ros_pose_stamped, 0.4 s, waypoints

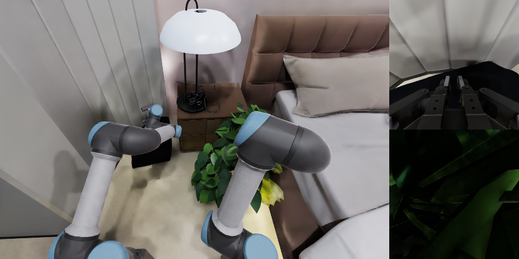R 540 -405 246, 13 7 -99, -39 -91 -12, 9. L 901 268 216, 52 35 -78, 56 -83 0, 11. Camera -105 -23 1187, 68 -3 -73, -4 -100 0
right_pose: {position: {x: 0.5399, y: -0.4048, z: 0.2465}, orientation: {x: -0.977, y: 0.202, z: -0.055, w: 0.048}}
right_gripper: {position: 0.0093}
left_pose: {position: {x: 0.9007, y: 0.2675, z: 0.2159}, orientation: {x: -0.901, y: -0.276, z: -0.319, w: 0.099}}
left_gripper: {position: 0.0111}

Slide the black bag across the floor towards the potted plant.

right_gripper: {position: 0.0083}
left_pose: {position: {x: 0.9271, y: 0.2899, z: 0.1997}, orientation: {x: -0.902, y: -0.266, z: -0.326, w: 0.096}}
left_gripper: {position: 0.0103}
